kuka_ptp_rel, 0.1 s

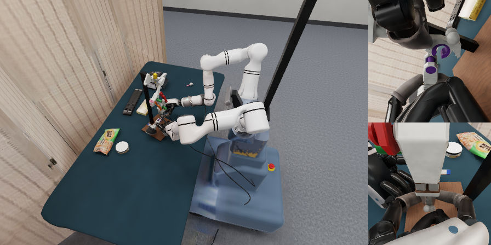R joints 98 -107 -9 -86 15 82 35, 468 -1 121, 34 80 -50, 92 -38 2, 14, tips 14 96 114, 4 114 148, -8 77 94, -25 82 78, -43 76 77. L joints -70 -86 -9 -70 -18 -9 -101, 493 48 93, 99 -12 -9, -12 -34 -93, 15, tips 17 97 112, 44 112 139, 34 76 79, 51 74 70, 61 81 51. Camera 133 785 1053, 15 -63 -76, -97 -24 0

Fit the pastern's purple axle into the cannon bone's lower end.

R: GRIP(0.0)
L: PTP_REL {A1 -0.12, A2 -0.04, A3 -0.08, A4 -0.40, A5 -0.03, A6 0.53, A7 -0.05}
L: GRIP(0.0)
